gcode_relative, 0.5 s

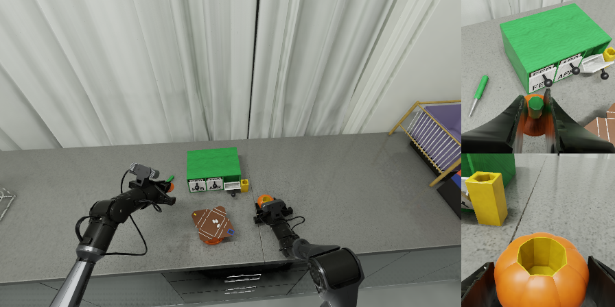R 409 -201 24, 92 20 -32, 21 -98 1, 70. L 381 154 232, 73 -39 -57, -47 -88 1, 11. Camera -50 -27 854, 66 -4 -75, -7 -100 0

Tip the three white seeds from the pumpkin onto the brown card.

T1 G91 G1 X-0.1 Y0.5 Z0.1 A-0.4 B-0.2 C0.5 S56.0
T2 G91 G1 X-0.1 Y0.1 Z-0.3 A0.0 B0.0 C0.0 S0.0
